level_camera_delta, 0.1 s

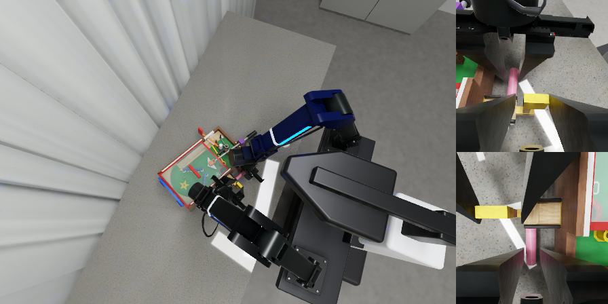R 59 925 171, -20 96 -20, -69 1 72, 20. L 44 889 119, 53 72 45, 70 -8 -71, 37. Camera 962, 0 96 28, 100 0 0

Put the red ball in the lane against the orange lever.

R505503504501499499499 L500500500500500500501
